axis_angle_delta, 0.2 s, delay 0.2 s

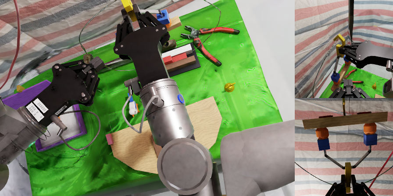R 502 -60 348, 100 3 -8, -3 100 0, 11. L 449 24 330, 46 -86 -24, -88 -47 0, 0. Camera 278 -105 713, 21 16 -96, -29 -93 -22

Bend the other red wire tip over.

right position: 0.0 0.0 0.0; rotation: 0.07 0.83 -0.55 0.1; gripper: 0.0
left position: 0.1 0.0 0.1
